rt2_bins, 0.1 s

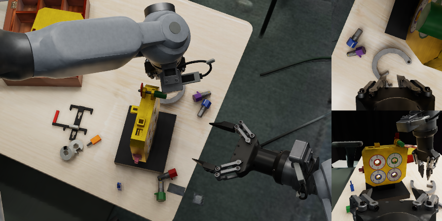R 418 81 117, 5 93 -36, 100 -5 0, 90. L 564 233 46, 20 9 -98, -54 84 -3, 25. Camera 108 33 1015, 35 15 -92, 40 -92 0

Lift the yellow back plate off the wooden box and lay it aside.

0 128 128 128 128 128 128 0 128 132 129 127 129 132 182
